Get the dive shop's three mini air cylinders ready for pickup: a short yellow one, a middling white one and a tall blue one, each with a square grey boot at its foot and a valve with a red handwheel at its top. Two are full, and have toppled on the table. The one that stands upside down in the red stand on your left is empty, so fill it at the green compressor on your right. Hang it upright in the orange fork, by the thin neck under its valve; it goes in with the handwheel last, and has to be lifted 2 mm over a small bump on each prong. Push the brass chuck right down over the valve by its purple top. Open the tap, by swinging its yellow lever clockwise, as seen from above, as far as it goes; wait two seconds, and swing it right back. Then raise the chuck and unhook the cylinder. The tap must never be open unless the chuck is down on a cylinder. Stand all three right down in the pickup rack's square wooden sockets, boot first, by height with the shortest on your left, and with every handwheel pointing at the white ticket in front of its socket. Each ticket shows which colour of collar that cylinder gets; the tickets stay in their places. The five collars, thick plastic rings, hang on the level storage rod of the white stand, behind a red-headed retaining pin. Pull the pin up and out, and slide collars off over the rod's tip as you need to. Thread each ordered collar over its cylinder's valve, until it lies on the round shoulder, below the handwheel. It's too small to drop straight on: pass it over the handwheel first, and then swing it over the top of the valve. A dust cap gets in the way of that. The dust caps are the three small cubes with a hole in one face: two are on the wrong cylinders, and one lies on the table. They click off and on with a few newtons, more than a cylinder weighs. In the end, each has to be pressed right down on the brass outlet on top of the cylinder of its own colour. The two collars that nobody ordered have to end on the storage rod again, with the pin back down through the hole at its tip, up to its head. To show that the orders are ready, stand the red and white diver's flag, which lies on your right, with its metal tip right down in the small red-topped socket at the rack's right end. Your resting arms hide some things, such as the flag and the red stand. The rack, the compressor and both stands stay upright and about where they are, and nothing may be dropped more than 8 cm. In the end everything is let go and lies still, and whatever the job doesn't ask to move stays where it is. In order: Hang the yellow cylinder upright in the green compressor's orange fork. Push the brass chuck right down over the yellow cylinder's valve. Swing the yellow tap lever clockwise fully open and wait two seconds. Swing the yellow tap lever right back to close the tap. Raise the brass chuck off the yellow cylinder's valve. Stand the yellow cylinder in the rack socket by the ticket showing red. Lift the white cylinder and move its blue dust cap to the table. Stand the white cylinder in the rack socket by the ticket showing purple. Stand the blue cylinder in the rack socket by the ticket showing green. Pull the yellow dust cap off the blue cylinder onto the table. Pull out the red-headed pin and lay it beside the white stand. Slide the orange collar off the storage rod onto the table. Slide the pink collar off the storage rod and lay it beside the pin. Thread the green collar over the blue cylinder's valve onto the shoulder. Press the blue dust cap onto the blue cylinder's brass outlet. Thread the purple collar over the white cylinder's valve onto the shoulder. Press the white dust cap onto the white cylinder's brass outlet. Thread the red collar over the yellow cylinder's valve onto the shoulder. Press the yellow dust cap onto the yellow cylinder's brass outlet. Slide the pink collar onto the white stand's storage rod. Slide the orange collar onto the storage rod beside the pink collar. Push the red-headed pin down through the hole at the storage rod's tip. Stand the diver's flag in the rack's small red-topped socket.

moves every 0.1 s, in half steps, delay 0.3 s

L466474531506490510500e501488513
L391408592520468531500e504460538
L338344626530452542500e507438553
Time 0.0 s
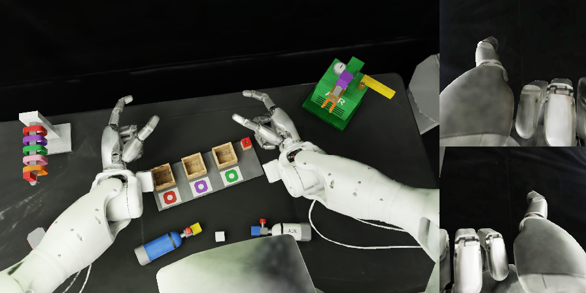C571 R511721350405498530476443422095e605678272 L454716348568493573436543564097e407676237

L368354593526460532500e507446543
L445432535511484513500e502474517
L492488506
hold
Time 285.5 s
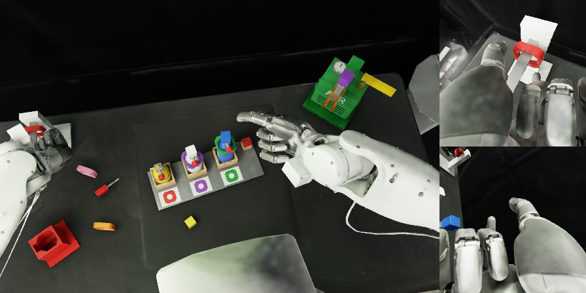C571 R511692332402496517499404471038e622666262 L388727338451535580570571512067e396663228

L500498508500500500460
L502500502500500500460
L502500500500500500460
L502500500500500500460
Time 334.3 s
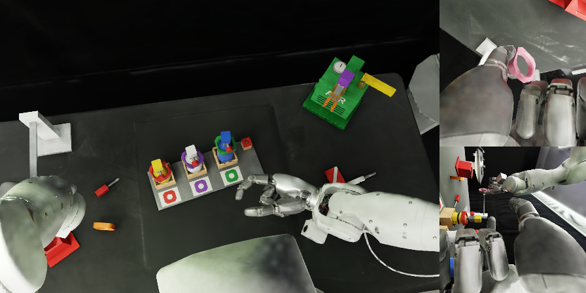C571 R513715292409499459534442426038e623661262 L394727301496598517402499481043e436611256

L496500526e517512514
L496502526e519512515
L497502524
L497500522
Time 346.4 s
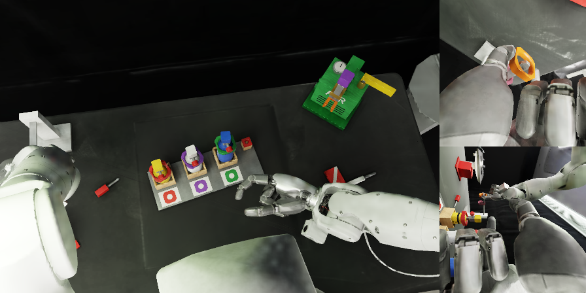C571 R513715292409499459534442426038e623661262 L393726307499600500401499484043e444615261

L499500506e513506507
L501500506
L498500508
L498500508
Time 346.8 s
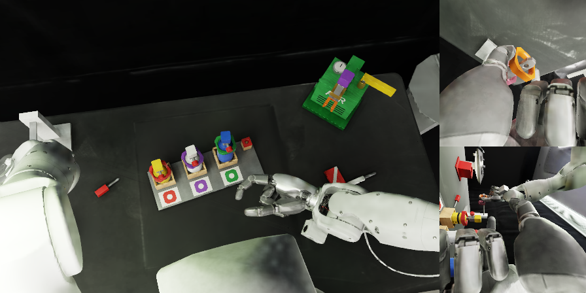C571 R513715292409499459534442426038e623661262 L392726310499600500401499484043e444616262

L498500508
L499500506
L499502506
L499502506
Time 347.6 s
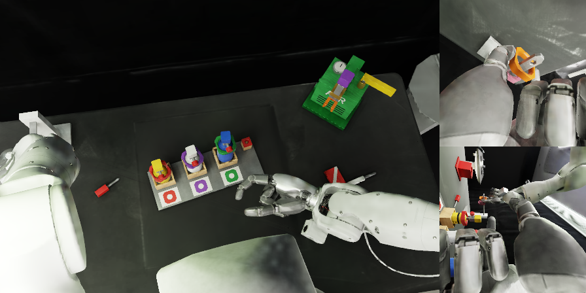C571 R513715292409499459534442426038e623661262 L392727312499600500401499484043e445618263

L500506502
L500508502
L499508504
L500504502e509506504
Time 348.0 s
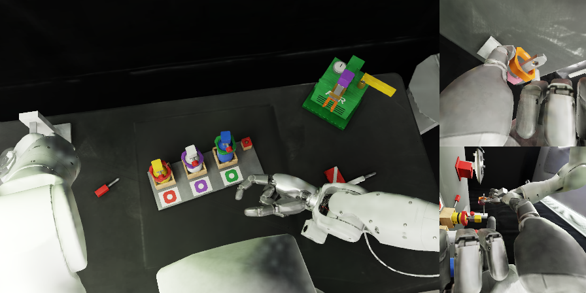C571 R513715292409499459534442426038e623661262 L392728313499600500401499484043e445619264

Le509504504
hold
hold
hold
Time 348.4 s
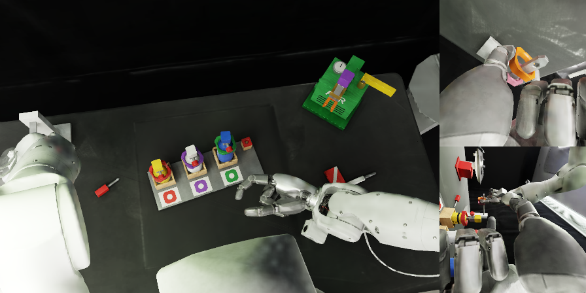C571 R513715292409499459534442426038e623661262 L392729314498600500401498484043e445620264

L500500500500498500521
L500500500500498500521
L500500498500500500519
hold
hold
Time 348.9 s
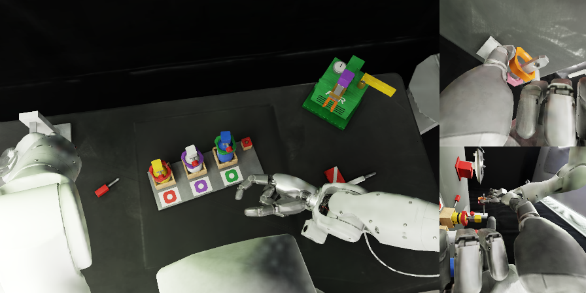C571 R513715292409499459534442426038e623661262 L392729314499600500401499483056e446620264

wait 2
L498490500
L500478500
L500474500
L500474500
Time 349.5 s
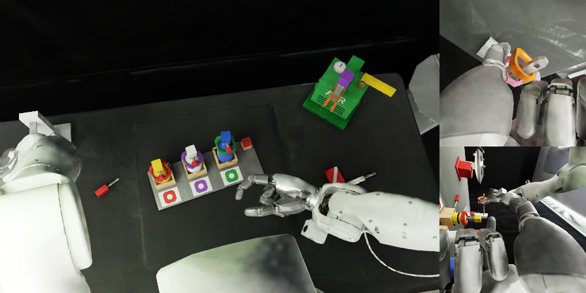C571 R513715292409499459534442426038e623661262 L392728313498600500401499483059e446619264

L504474501500506500500
L506474501502510500500
L510476502504522501496
L516478504504532501500
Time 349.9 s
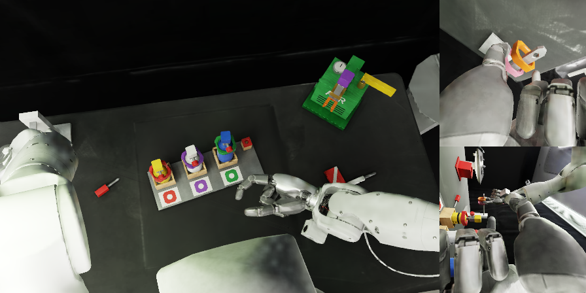C571 R513715292409499459534442426038e623661262 L392722314498600500401498485059e447615262

L518480504504534501495
L516480504503532503500
L516480504503532503495e475470474
L516480504504534501500e464468469
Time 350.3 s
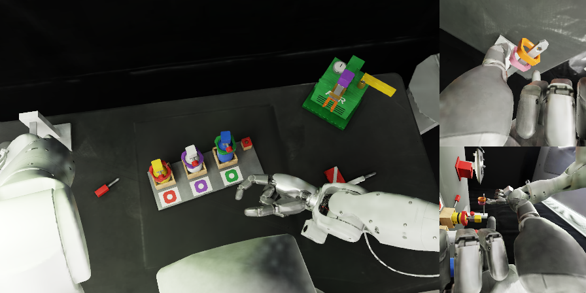C571 R513715292409499459534442426038e623661262 L395718314498600503400498506055e448610259

L516480502504532499495
L518480504504534501500
L516480504506534501500
L516480502506534501500e477478474
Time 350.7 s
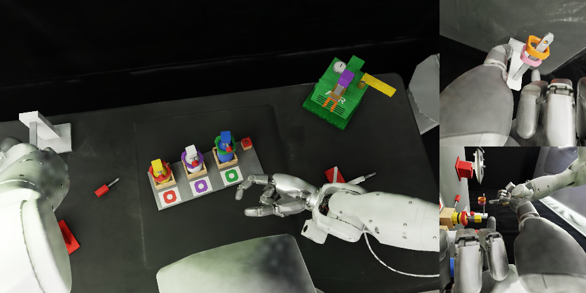C571 R513715292409499459534442426038e623661262 L398713315498600506405496530048e445604255

L508488500502518500500e478486481
L502496500
hold
hold
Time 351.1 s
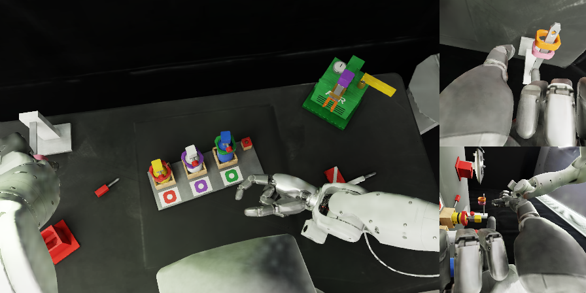C571 R513715292409499459534442426038e623661262 L401710315499600510413494549046e443601251

hold
L512520503500502500500e508512512
L544568504500508498500e524542540
L579620497500514498500e543576565
L597646481500518498500e554596570
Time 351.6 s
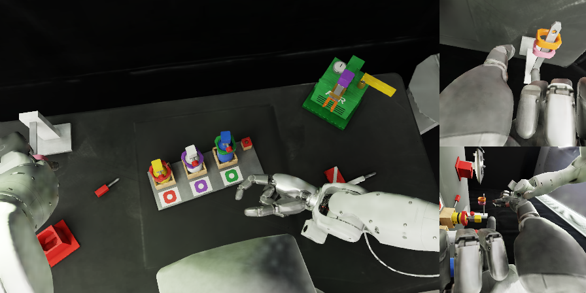C571 R513715292409499459534442426038e623661262 L403714316499599510414494550046e445606255

L593636468498518498500e551596557
L564590469498512500500e536566533
L526536485e516526512
L504506499
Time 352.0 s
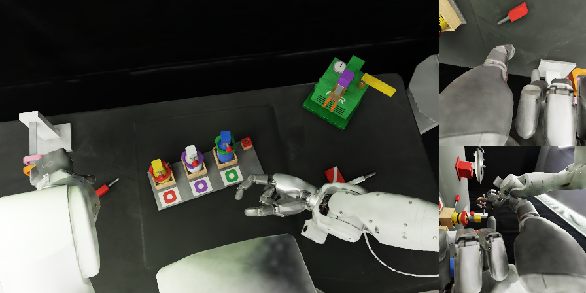C571 R513715292409499459534442426038e623661262 L420738312502599510419495559046e451617264

hold
hold
hold
hold
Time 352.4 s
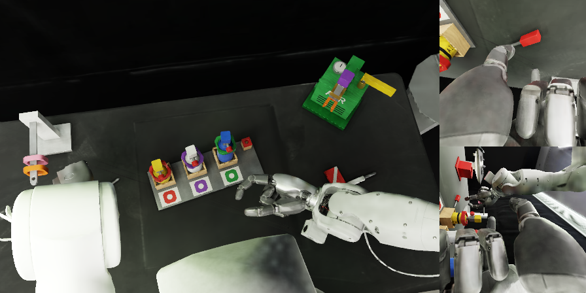C571 R513715292409499459534442426038e623661262 L423743311502599510421495561046e454623267

L495508493499512496493
L492516488499524494493
L490520488501524494494
L494520490501520494500e446514496
L497522495500510498500e450514495
L498522500
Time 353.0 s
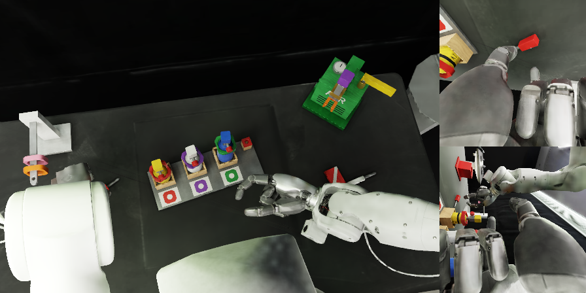C571 R513715292409499459534442426038e623661262 L422746309508599509431498572036e449625267

L502524500
L502524500
L500520500500502500494
L500518502500502500494e478514497
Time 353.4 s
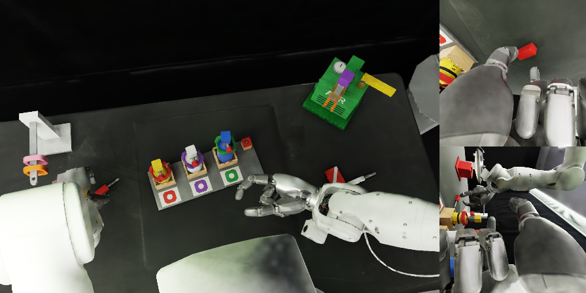C571 R513715292409499459534442426038e623661262 L422750309508599509433498574035e444628267

L502514502500500500488e476510497
L500510500500498500491
L500506500500500500480
L500502500500500500484
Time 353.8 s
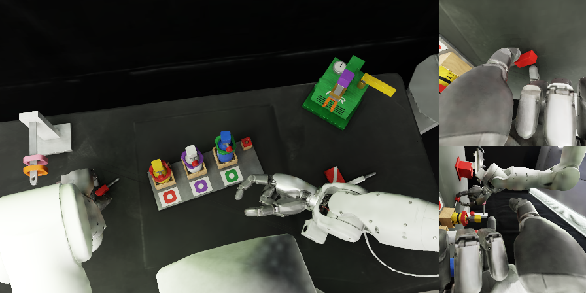C571 R513715292409499459534442426038e623661262 L422754309508599509433499574022e442632267

L500500500500500500490
L500500500500500500490
L500500500500500500490
L500490500
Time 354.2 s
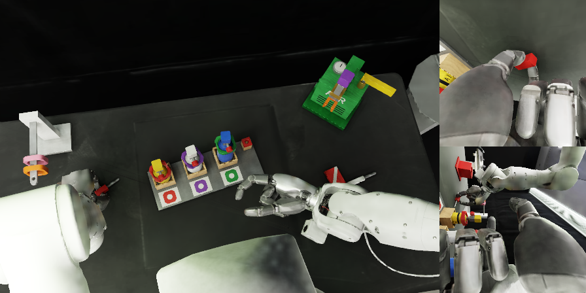C571 R513715292409499459534442426038e623661262 L422755309508599509433499574013e441632267

L500478500
L500474502
L502476502
L502476500e486476489
L502474500502498498490e482474488
L502476498503490495490
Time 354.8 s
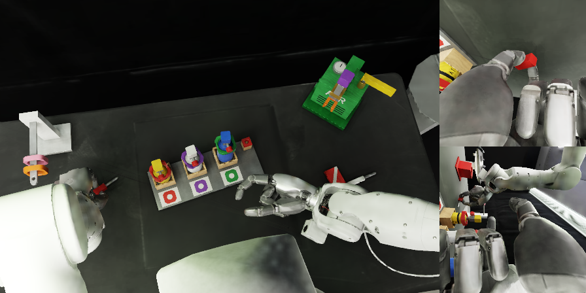C571 R513715292409499459534442426038e623661262 L422750309508599509433499574013e441628266

L507476497501484494490
L510478494502478492490
L514480493504476491490
L512480490504476491490
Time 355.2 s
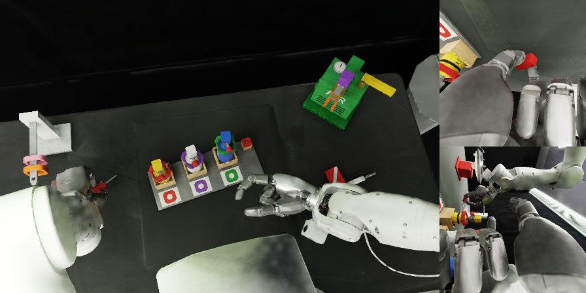C571 R513715292409499459534442426038e623661262 L424744308511599511427500568013e438622263

L512480492505474489490
L512480492505474489490
L512480492502474490490
L507488495501486494490
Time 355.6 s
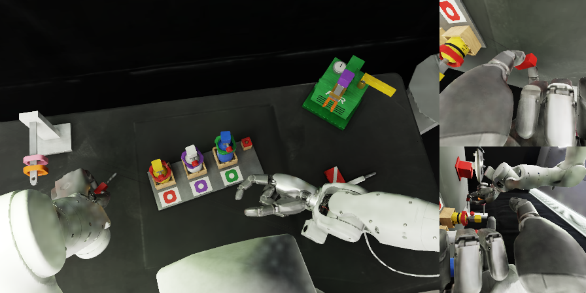C571 R513715292409499459534442426038e623661262 L426741306515598516417504555013e436618261

hold
hold
hold
hold
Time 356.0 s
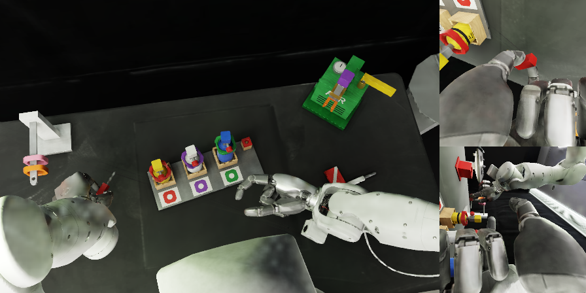C571 R513715292409499459534442426038e623661262 L428739305518597519411508546013e434616259

L500500502500496500490e498502500
L497502503501490496490e492504498
L491502504502480492490e482506496
L489504504503470486490e473510492
L485506503504460482490e464512488
L481506502502452480490e456516484
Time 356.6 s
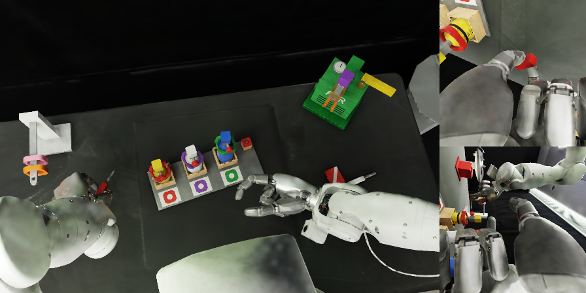C571 R513715292409499459534442426038e623661262 L427739306520596522407511536013e430617258

L480508500501446476490e451518479
L478510497501438469490e446522474
L479510491500432465490e443524469
L482510488498428463490e442526464
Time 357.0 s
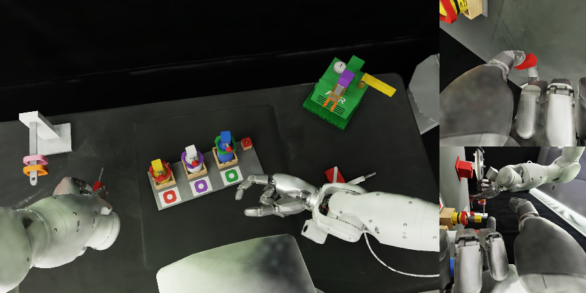C571 R513715292409499459534442426039e623661262 L423740306525592531403524506013e423620254

L485510486497426458490e442530458
L489506485496424454490e441530452
L493502486495422450490e444532448
L496496489494424445490e447532443
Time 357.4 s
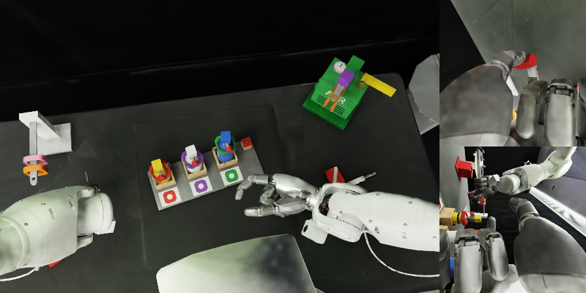C571 R513715292409499459534442426039e623661262 L420742304529584545424549458013e411625247

L499488494495424441490e450532440
L498478500497426440490e455534437
L496470507499428440490e460532434
L491460512501432439490e466532433
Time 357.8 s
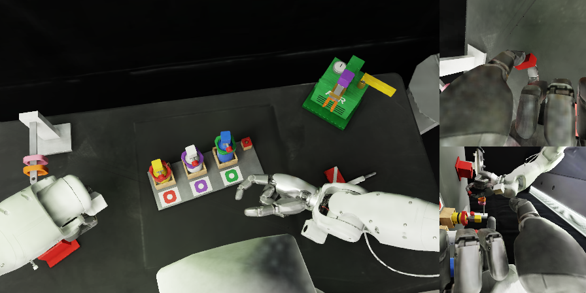C571 R513715292409499459534442426039e623661262 L419741302531574560483566427013e400632235

L484450517504436437490e470530432
L475442519505440440490e476528435
L467438519508446444490e482526436
L459436519512450447490e485522441
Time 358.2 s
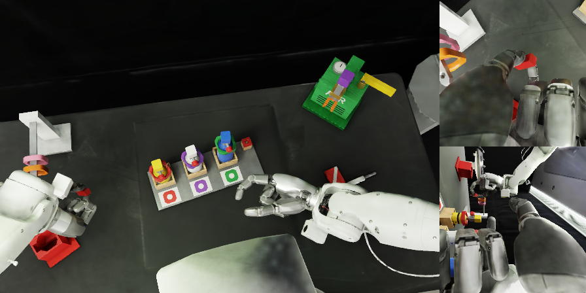C571 R513715292409499459534442426039e623661262 L417732305527559576550559436013e393638222

L453436516513456452490e490520446
L452438514513462460490e493518451
L455446508512468466490e495514458
L460454505510476472490e497510469
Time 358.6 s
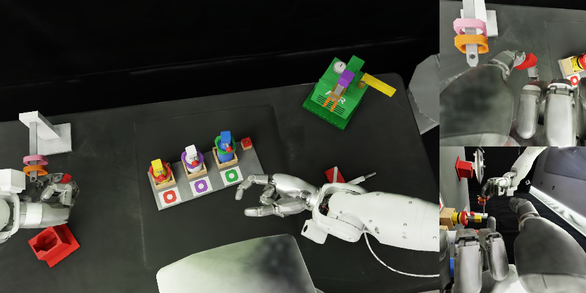C571 R513715292409499459534442426039e623661262 L409719309517544588587535466013e389643209

L470466504507482479490e499508477
L483480502505490489490e499504485
L494492501e499502494
L498496500
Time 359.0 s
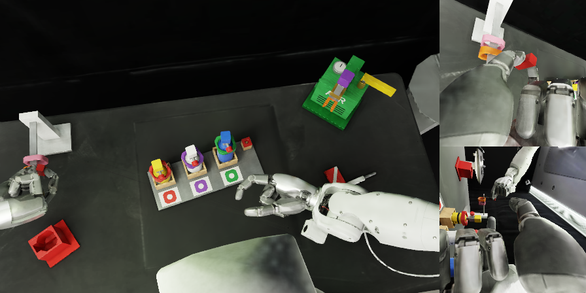C571 R513715292409499459534442426039e623661262 L401709310508535593598517486013e388645202

hold
hold
hold
hold
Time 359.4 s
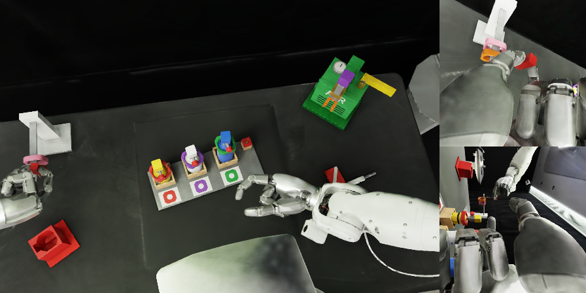C571 R513715292409499459534442426039e623661262 L400709310507534594598516487013e388646201

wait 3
L490500498504490493490
L480500498505480485490
L475502494506476483490
L475502494508478483490
L475504494508478483490
L475502494508478483490
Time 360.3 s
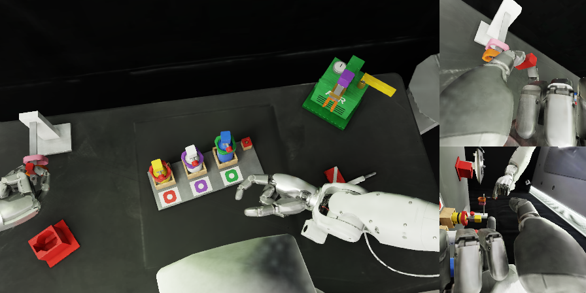C571 R513715292409499459534442426039e623661262 L396708310499531595600507499013e388647198

L484510496504486491490
L494520499
L500512500
L500512500
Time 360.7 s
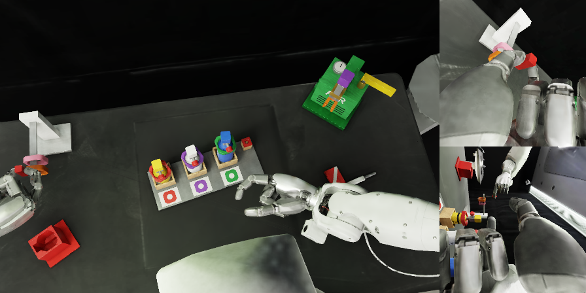C571 R513715292409499459534442426039e623661262 L392709309488527596599496513013e388648196

L500514502
L500510502
L500510500
L500514500
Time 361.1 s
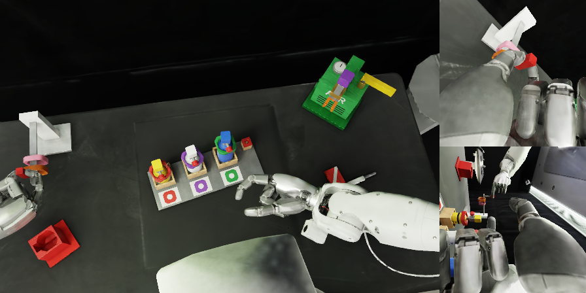C571 R513715292409499459534442426039e623661262 L391712309488526596599496514013e388648197

L502516500
L502512500
L500510500
L500510500
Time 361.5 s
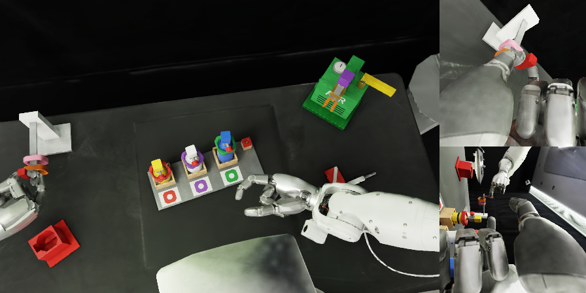C571 R513715292409499459534442426039e623661262 L392715309488526596599496514013e388648199

L500508500
L500508500
L500508500
L500508500e500510498
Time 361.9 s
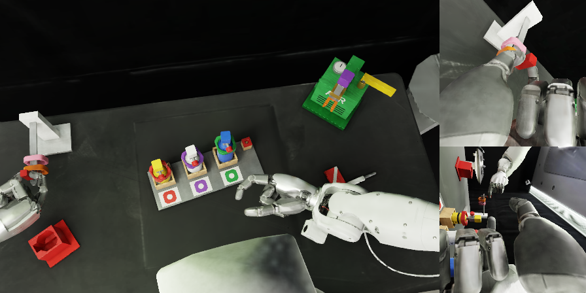C571 R513715292409499459534442426039e623661262 L392717309488527596599496514013e388648200

L500506500e501510496
L498508498
L500506500
L500506500
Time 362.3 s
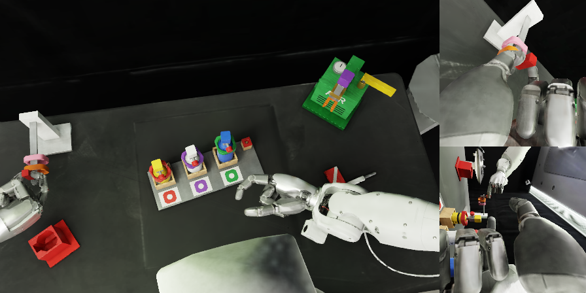C571 R513715292409499459534442426039e623661262 L392718309488526596599496514013e388649201

L500508500
L500508500
L500506500
L500506500
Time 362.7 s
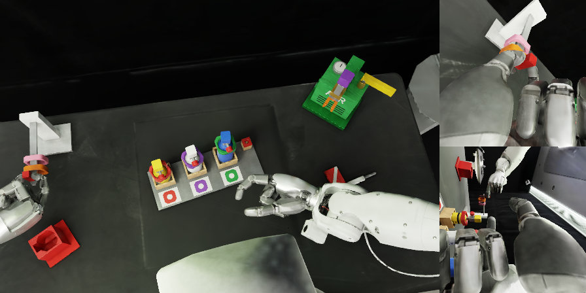C571 R513715292409499459534442426039e623661262 L392719309488527596599496514013e388650201

L500506500
L500504500
hold
hold
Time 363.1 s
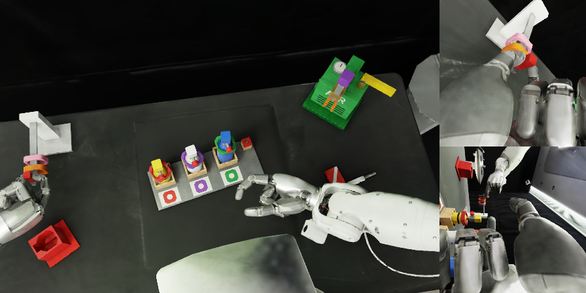C571 R513715292409499459534442426039e623661262 L392720309488527596599496514013e388650202

hold
L500502500500500500523
L500502500500500500523
L500502500500500500518
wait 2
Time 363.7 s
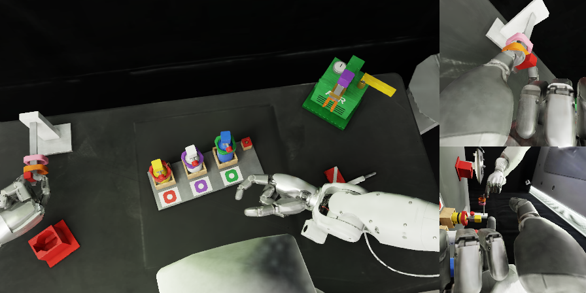C571 R513715292409499459534442426039e623661262 L392721309488527596599496514030e388650202

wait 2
L501492494
L501484486
L500482484
L500484484
